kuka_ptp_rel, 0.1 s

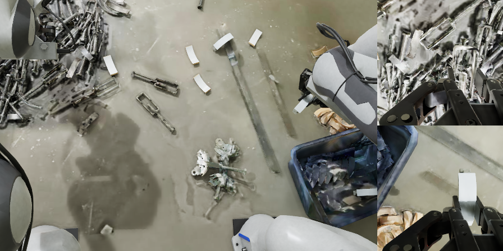R joints -19 -16 4 -149 3 126 24, 377 -397 181, -11 6 -99, 67 74 -3, 21. L joints 18 5 -15 -133 2 141 -2, 524 328 144, 4 1 -100, -3 100 1, 31. Camera 111 122 1046, 21 -20 -96, -5 -98 20

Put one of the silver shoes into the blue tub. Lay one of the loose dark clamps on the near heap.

R: PTP_REL {A1 -1.85, A2 -1.65, A3 -2.22, A4 -0.80, A5 -1.69, A6 -1.72, A7 -2.86}
R: GRIP(0.0)
L: PTP_REL {A1 -0.20, A2 2.64, A3 0.60, A4 1.34, A5 0.65, A6 1.36, A7 -0.16}
L: GRIP(0.3)
